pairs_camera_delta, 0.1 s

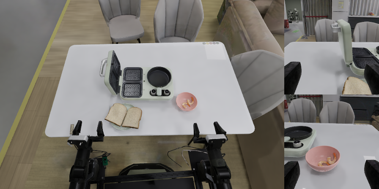R 313 152 799, -5 -80 60, 100 -6 -1, 83. L -255 143 792, 4 -86 51, 100 3 -3, 83. Camera 957, -2 -50 -87

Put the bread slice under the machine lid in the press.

L: position x=+2 y=-2 z=+3 rotation rx=-3.1 ry=+1.6 rz=-0.5
